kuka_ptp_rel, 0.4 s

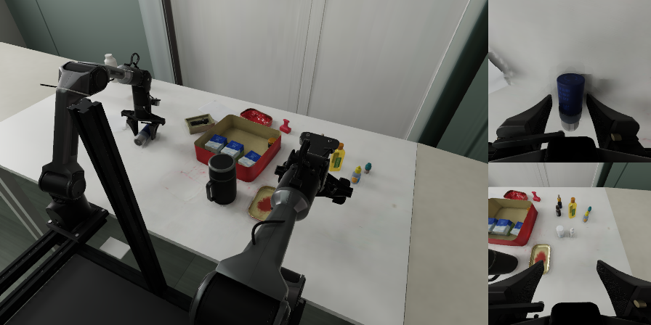R joints 1 47 -36 0 45 0, 228 -296 195, 64 0 -76, 0 -100 0, 96. L joints 7 124 -88 2 66 -6, 383 379 21, -14 6 -99, 21 -97 -9, 63. Camera -285 -358 703, 67 32 -67, 43 -90 0

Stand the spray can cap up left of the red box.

L: PTP_REL {A1 0.89, A2 -9.21, A3 17.15, A4 -1.60, A5 -20.30, A6 1.65}
L: GRIP(63.3)
